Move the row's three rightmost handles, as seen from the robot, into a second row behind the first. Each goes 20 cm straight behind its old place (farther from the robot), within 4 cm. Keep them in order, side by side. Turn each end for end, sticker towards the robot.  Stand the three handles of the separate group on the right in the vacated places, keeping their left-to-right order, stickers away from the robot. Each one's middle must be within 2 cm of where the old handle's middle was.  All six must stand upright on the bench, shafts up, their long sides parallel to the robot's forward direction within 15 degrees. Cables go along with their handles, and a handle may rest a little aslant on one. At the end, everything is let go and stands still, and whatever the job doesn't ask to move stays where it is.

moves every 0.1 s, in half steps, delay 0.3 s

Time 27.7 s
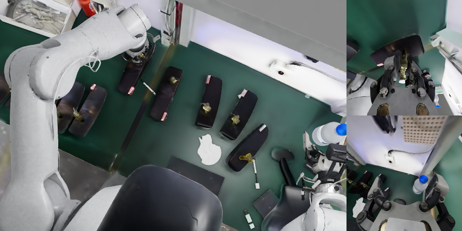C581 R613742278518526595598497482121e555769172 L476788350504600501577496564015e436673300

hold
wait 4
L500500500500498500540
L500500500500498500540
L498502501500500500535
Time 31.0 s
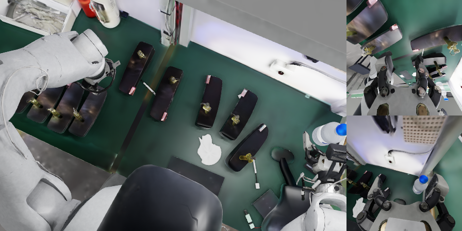C581 R613742278518526595598497482121e555769172 L447770321501600498572501569057e420643280

L455502453498498501500
L455502453498496501500
L473500471
L477500475
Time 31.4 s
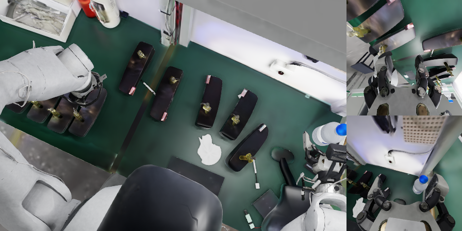C581 R613742278518526595598497482121e555769172 L436771310499600497571503570057e413640275

L475500476499500503500
L476502474
L482502480e481500489
L483500484500498500500e481500489
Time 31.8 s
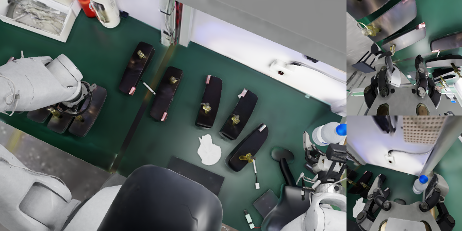C581 R613742278518526595598497482121e555769172 L430771304498600496570504571057e409639272

L487500486
L490500489
L491500491
L491500491
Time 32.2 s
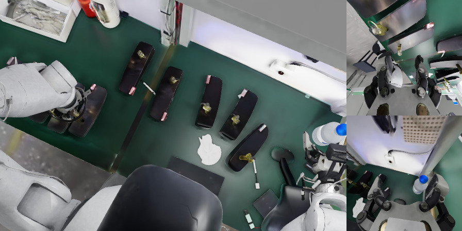C581 R613742278518526595598497482121e555769172 L427771301498600496570504572057e407638270

L490500489
L493500490
L496500495
hold
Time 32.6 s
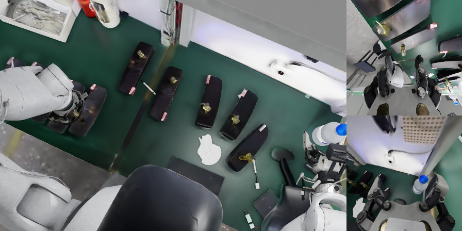C581 R613742278518526595598497482121e555769172 L425771299498600496570504572057e406638268

hold
hold
hold
L502518499498498501500
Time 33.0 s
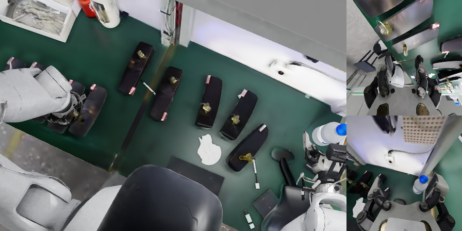C581 R613742278518526595598497482121e555769172 L424771298498600496569504572057e406638268

L501538497498496501500
L501548497498496501500
L500544496498496501500
L500536496500496500500
L501526497
L499522498
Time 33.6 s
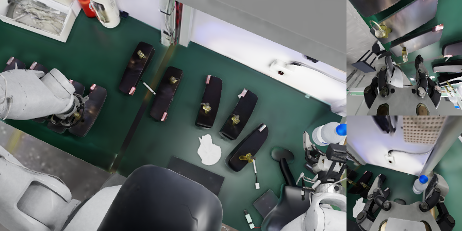C581 R613742278518526595598497482121e555769172 L425779298497600495568505573057e405642274

L500520500500498500500
L500516500
L501514502
L501514502
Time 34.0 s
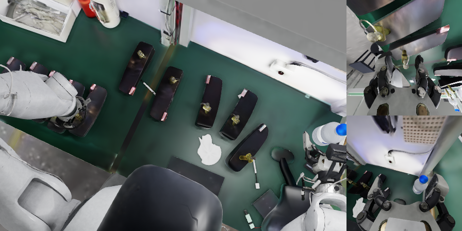C581 R613742278518526595598497482121e555769172 L425784297498600495566505575057e405646278

L500514500500498500500
L500514500
L499508503500498500460
L499504503500498500460
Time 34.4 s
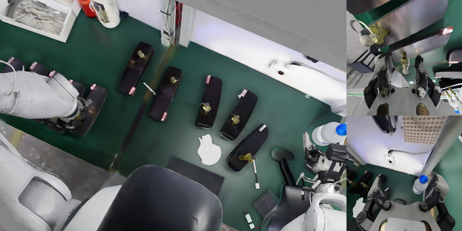C581 R613742278518526595598497482121e555769172 L425787297498600495566505575057e405649281

L499502503500500500460
L501500502500500500473
L501500502500500500485
L501500502500500500485
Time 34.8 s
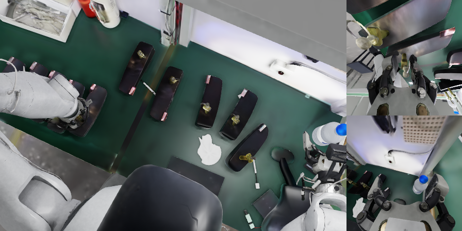C581 R613742278518526595598497482121e555769172 L425788297498600495565505576021e405650281

L501500502500500500485
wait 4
L500478500
L500458500
L501434506501510502490
L502420514501520502490
L504442527503530501490
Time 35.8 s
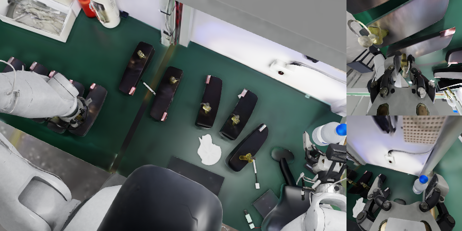C581 R613742278518526595598497482121e555769172 L425784297498600495565505576015e405647278

L506470531503536501490
L507490528500536500490
L507496530500538500490e498508510
L507500530500538500490
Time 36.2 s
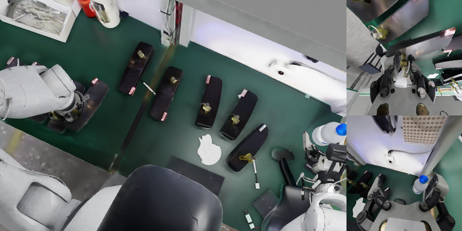C581 R613742278518526595598497482121e555769172 L426773301497600496580505560015e406640272

L509500529500536500490
L508500527500536500490
L507500528500538500490
L507500528501538502490
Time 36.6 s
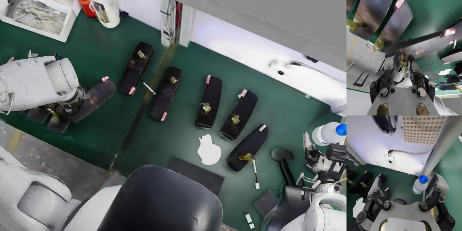C581 R613742278518526595598497482121e555769172 L429773308496600497593505536015e407641273

L507500528501538502490
L509500529498538501490
L509500529498536501490e506508513
L509500529501536502490e503508512
